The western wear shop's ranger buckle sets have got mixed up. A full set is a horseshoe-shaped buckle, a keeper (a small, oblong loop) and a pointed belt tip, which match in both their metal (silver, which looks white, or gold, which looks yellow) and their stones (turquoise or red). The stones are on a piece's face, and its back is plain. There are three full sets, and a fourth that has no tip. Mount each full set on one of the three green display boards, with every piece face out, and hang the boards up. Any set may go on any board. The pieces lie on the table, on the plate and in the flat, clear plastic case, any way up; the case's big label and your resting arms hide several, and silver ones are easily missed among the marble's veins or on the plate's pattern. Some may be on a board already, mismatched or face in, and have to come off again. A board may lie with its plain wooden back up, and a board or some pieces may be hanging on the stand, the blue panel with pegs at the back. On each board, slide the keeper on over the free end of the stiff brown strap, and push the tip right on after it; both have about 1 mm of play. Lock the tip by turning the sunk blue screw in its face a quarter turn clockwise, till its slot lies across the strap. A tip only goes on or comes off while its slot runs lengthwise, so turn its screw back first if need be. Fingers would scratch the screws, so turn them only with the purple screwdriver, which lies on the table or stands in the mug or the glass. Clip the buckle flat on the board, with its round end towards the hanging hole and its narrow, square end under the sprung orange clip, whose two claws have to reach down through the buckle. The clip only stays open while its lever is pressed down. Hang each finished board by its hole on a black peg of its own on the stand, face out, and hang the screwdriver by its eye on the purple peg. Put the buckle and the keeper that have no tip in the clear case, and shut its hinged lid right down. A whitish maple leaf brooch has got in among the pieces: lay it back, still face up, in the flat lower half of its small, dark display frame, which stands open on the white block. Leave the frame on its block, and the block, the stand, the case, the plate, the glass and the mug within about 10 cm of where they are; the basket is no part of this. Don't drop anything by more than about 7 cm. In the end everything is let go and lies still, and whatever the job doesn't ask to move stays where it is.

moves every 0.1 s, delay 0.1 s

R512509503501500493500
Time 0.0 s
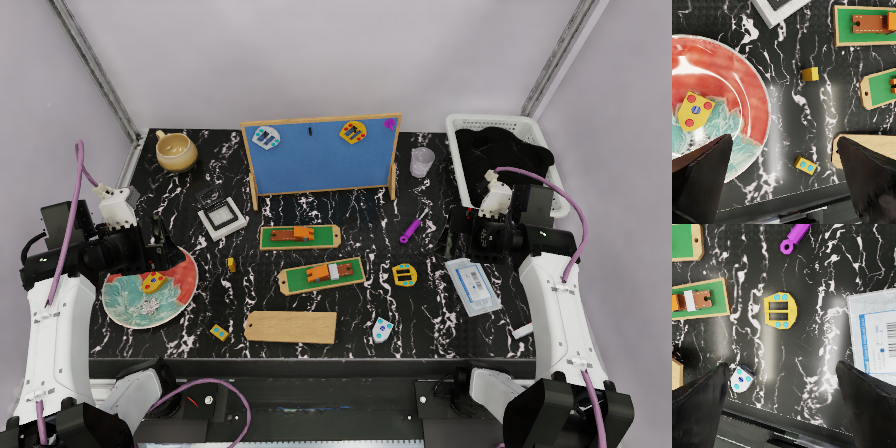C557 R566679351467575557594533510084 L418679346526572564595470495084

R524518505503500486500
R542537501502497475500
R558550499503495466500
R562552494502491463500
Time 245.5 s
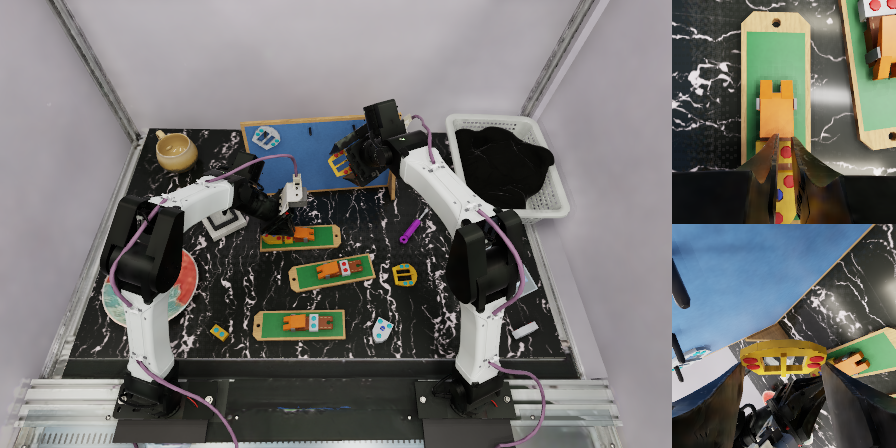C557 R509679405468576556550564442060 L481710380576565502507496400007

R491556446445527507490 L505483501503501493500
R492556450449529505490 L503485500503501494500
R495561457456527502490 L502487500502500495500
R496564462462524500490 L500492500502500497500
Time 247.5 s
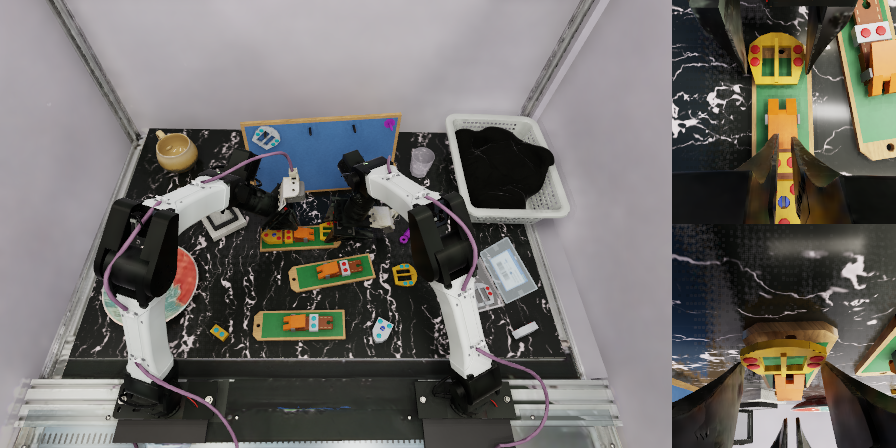C557 R503719383474596498507500400060 L483705381581558504505500400007

L499502500
L500502500
R500499502 L500502500
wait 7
R499500501 L501504503501500499500
R499500500 L502507505503500499500
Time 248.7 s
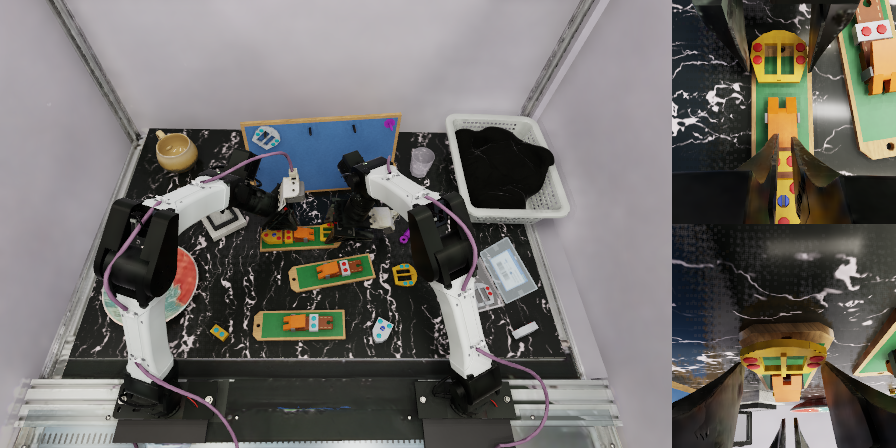C557 R503719382474596498507499400060 L483705381581559504506500400007

R497501499501499499490 L501514505503499499500
R495502497501499498490 L500520503503499500500
R494502497 L496526498500498502500
R493503498 L493529495497498503500
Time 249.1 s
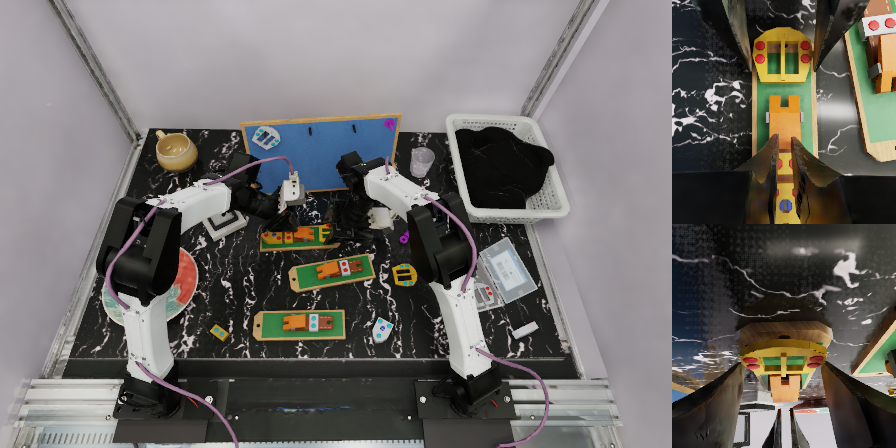C557 R502719382474597498508500400060 L483709381581559505506500400007

R495503500 L493527494496498504500
R497502502 L491531492495498505500
R499502503 L490532491494498505500
R499502503 L490531490494498505500
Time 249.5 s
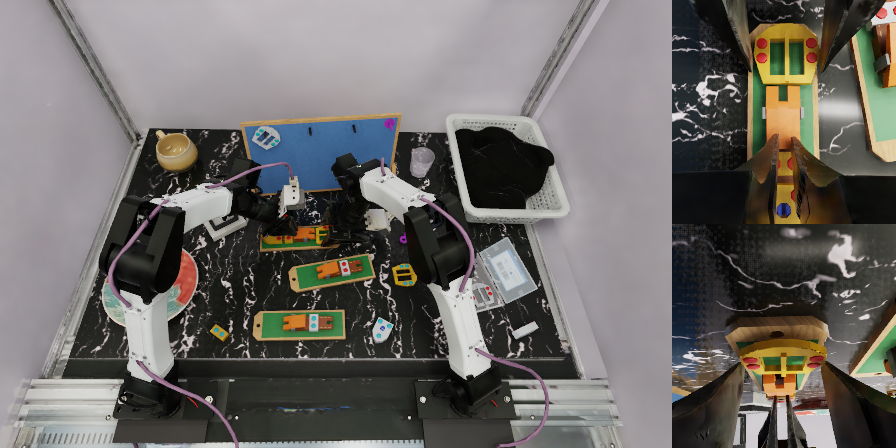C557 R500719380475597497508499400060 L483712381580559505506500400007

R499501503 L490527490494498505500
R499501503 L490527490494498505500
R499501503 L490527490494498506500
R499500503 L491527490494498506500
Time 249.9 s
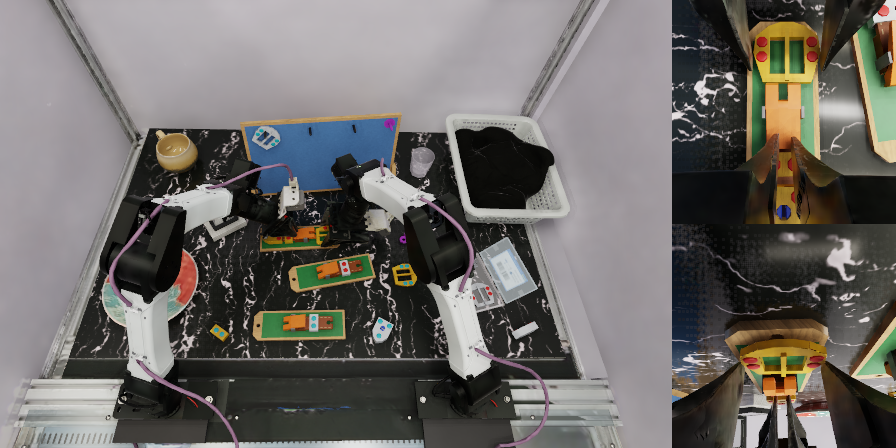C557 R500720380476597497508499400060 L482713381581559505506500400007

R499498503 L491527490494498506500
R499497503 L491527490494498506500
R498497503 L490527490494498506500
R499498502 L490527490494498506500
